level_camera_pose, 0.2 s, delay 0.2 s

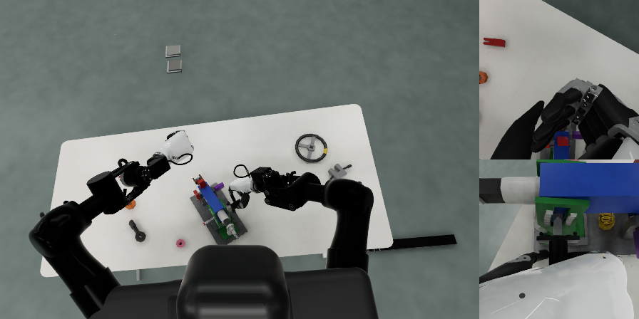R -31 1121 335, -37 77 -51, -50 30 81, 20, tips -36 124 220, -31 162 204, -40 120 159, -60 125 150, -80 130 142. L -223 996 483, -12 96 27, 82 -5 58, 43, tips 36 115 225, 30 174 207, 41 123 159, 61 128 151, 82 135 145. Camera 1224, -1 91 41, 100 2 0
R492780334463577449450530581020t500500500i500500500m500500500r500500500l500500500 L444749371488596527582495558043t500500500i500500500m500500500r500500500l500500500

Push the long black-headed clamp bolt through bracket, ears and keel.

R491780333463577449450530581000 L444749371488596526582495557046t500501500i500499500
